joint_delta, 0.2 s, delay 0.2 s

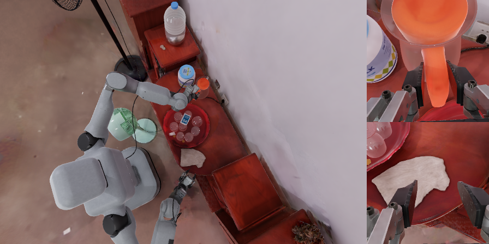R joints -123 -5 74 137 98 -25 28, 429 -173 168, 63 32 -70, 45 -89 0, 49. L joints 131 50 -85 -85 -149 5 -57, 699 325 196, 58 30 -76, 45 -89 -1, 25. Camera 397 -95 1366, 10 21 -97, 91 -41 0

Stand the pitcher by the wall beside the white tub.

R500500500500500500500501 L557498498644571610651475
